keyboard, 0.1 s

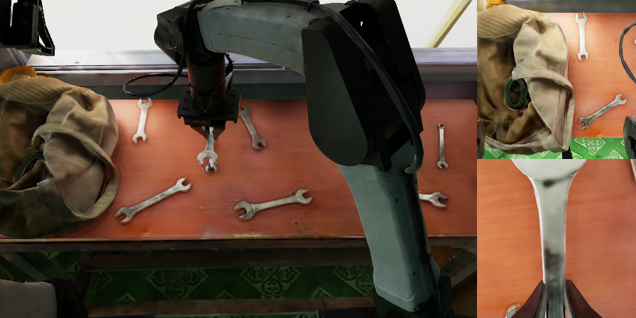R -43 486 430, 0 100 8, 100 1 -9, 14. L -278 245 351, -1 87 49, 100 -1 5, 98. Camera 554, 1 80 60, 100 -2 0

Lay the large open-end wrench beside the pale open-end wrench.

R> a13 f5 w2 x14
